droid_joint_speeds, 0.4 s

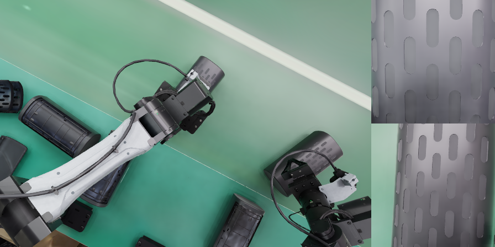R joints -32 114 88 -39 -17 -2, 425 -393 105, 49 3 -87, -38 -89 -25, 98. L joints -25 123 98 -47 -6 -13, 450 -11 82, 34 -4 -94, -18 -98 -3, 97. Camera 375 -45 715, 4 0 -100, 46 -89 2

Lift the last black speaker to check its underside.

[0.00, 0.00, 0.00, 0.00, 0.00, 0.00, 0.00, 0.00, -0.01, -0.01, 0.01, -0.02, -0.02, 0.00]
